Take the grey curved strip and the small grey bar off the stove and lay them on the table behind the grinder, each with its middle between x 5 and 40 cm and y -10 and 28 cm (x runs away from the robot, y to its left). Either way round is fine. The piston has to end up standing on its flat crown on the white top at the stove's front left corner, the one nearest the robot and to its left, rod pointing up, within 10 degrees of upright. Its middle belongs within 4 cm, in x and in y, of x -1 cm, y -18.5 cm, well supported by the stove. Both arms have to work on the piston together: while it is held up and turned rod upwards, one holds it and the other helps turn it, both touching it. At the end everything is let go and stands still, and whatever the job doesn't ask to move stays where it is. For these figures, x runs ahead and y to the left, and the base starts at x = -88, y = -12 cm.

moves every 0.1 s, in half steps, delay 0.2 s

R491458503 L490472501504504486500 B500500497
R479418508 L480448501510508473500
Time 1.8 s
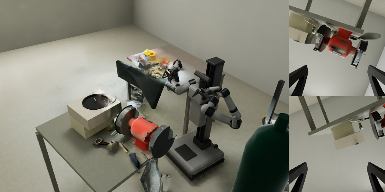C534 R548790746426536444545465418089e577839827 L603791661418537456556535425089e689839652

R474396507 L475430503513510465500
R479398503 L467438507510514473500
R489434502 L477466502507508481500
R497474501 L494494498504498483500
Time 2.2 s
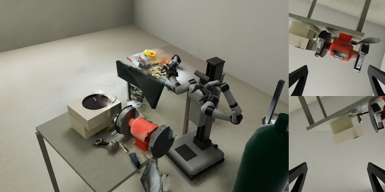C534 R543773748426536443545463418090e572828826 L599779662422552464556531423089e685822647

R489456502 L490470501504506486500e503434499
R490450505 L489468495507504485500e503430499
R497466501 L498474496503500488500e510442506
R502492497 L510484504499496487500e520456513
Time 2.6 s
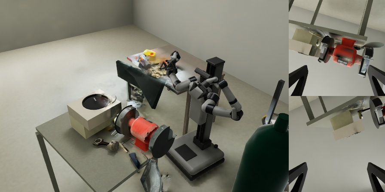C534 R541765749425536444544464418090e572819826 L596776661426560468556529423089e684812646

R490450505 L487472494510504485500e503430499
R490448505 L490470496508504484500e503428499
R496466500 L501472498502500489500e512440508
R502492497 L509484501498496489500e519454515
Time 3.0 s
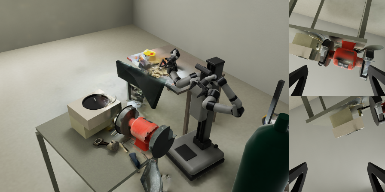C534 R540761749425536444544464418090e573815826 L595774662429564470557527422089e684804646

R490452505 L489470495508502484500e501426498
R490448505 L490470494508502484500e501426498
R496466500 L503470499501500484500e510436506
R491450499e515442502 L492460505504506486500e499420497
